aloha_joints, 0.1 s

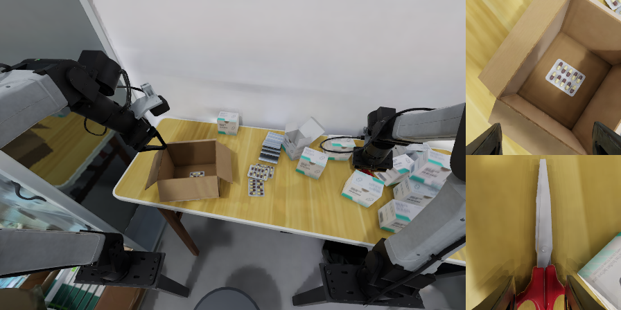R joints -12 104 57 -27 14 2, 346 -426 21, 22 -30 -93, -30 -93 23, 36. L joints -3 74 70 -65 20 40, 278 238 208, 33 -37 -87, -73 -68 1, 65. Camera -75 -2 570, 64 6 -76, 6 -100 -3
[-0.050, 1.293, 1.226, -1.128, 0.357, 0.703, 0.66, -0.216, 1.808, 1.001, -0.477, 0.246, 0.035, 0.37]

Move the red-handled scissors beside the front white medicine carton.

[-0.050, 1.293, 1.226, -1.128, 0.357, 0.703, 0.65, -0.222, 1.813, 0.988, -0.424, 0.239, 0.012, 0.37]
